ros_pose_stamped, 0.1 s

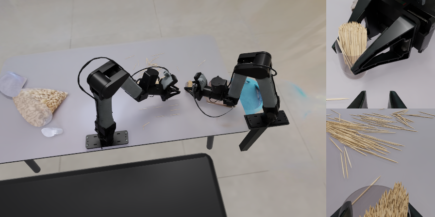R 237 -40 37, 60 76 -26, 78 -62 0, 37. L 197 29 66, 10 -91 -41, -98 -16 11, 19. Camera -468 199 1037, 50 -7 -86, -14 -99 0
right_pose: {position: {x: 0.2367, y: -0.0400, z: 0.0371}, orientation: {x: -0.713, y: -0.346, z: -0.549, w: 0.264}}
right_gripper: {position: 0.0373}
left_pose: {position: {x: 0.1968, y: 0.0294, z: 0.0662}, orientation: {x: 0.658, y: -0.521, z: 0.382, w: 0.387}}
left_gripper: {position: 0.0185}

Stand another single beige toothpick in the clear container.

right_pose: {position: {x: 0.2367, y: -0.0400, z: 0.0371}, orientation: {x: -0.713, y: -0.346, z: -0.549, w: 0.265}}
right_gripper: {position: 0.0286}
left_pose: {position: {x: 0.1750, y: 0.0506, z: 0.0904}, orientation: {x: 0.666, y: -0.601, z: 0.333, w: 0.290}}
left_gripper: {position: 0.0197}
